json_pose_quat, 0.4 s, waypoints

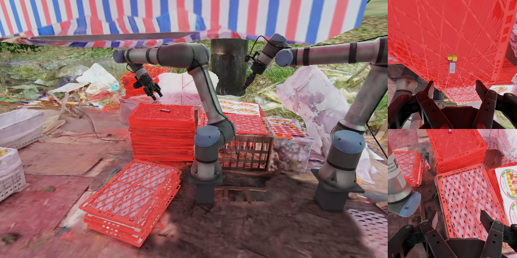R 334 115 547, 12 48 -87, 97 -24 0, 80. L 440 648 452, -10 -56 -82, 97 -24 5, 80. Camera -866 293 791, 92 8 -39, 9 -100 0
{"right": {"position": [0.334, 0.115, 0.547], "rotation": [0.157, -0.761, -0.596, -0.203], "gripper": 0.080}, "left": {"position": [0.440, 0.648, 0.452], "rotation": [0.202, 0.756, 0.581, -0.223], "gripper": 0.080}}

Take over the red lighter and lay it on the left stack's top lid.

{"done": true}
